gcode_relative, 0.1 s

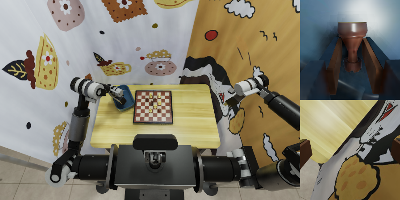R 376 -446 409, 28 -1 -96, 63 -75 20, 74. L 589 286 28, 18 -13 -97, -59 -81 0, 18. Camera -131 2 1222, 53 3 -85, 2 -100 -2

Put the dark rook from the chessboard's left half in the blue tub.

T2 G91 G1 X-0.1 Y-0.6 Z0.5 A0.0 B0.0 C0.0 S29.1
